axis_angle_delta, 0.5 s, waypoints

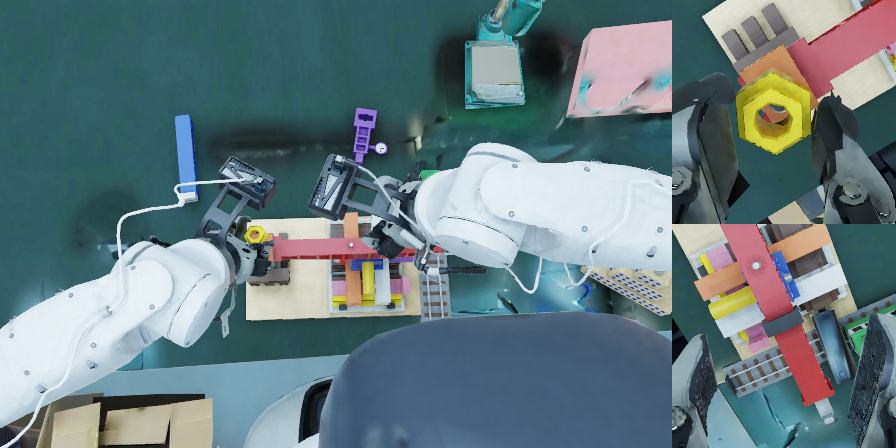R 374 -18 304, 23 36 -90, 90 -44 6, 62. L 372 155 239, 42 -27 -87, -54 -84 0, 31. Camera 170 52 1050, 26 -2 -97, -7 -100 0

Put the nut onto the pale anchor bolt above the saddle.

right position: 0.0 0.0 0.0; rotation: -0.22 0.38 -0.90 0.1; gripper: 6.3
left position: -0.2 0.0 -0.5; rotation: -0.17 0.59 -0.79 0.1; gripper: 2.5
